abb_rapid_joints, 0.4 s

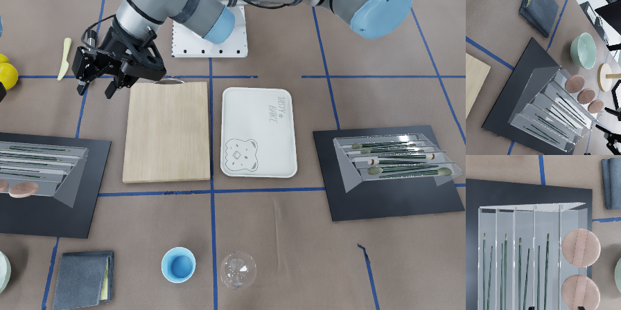R joints 60 -85 110 -77 116 -38, 544 -497 187, 26 -3 -97, 96 -10 26, 45. L joints -23 -155 -76 -126 -93 252, 444 -257 254, 32 -62 -72, 32 -64 70, 61. Camera 847 -13 808, -40 8 -91, 6 100 6
T_ROB_R: MoveAbsJ [59.8,-84.7,109.7,-76.6,115.9,-38.3], vmax, fine, tool0;
T_ROB_R: g_MoveTo 44.7;
T_ROB_L: MoveAbsJ [-23.1,-154.6,-76.4,-126.3,-92.6,252.2], vmax, fine, tool0;
T_ROB_L: g_MoveTo 60.5;

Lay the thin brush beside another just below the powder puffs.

T_ROB_R: MoveAbsJ [63.1,-83.8,114.5,-83.5,117.9,-41.3], vmax, fine, tool0;
T_ROB_R: g_MoveTo 44.9;
T_ROB_L: MoveAbsJ [-23.1,-154.6,-76.3,-126.4,-92.6,252.2], vmax, fine, tool0;
T_ROB_L: g_MoveTo 60.2;
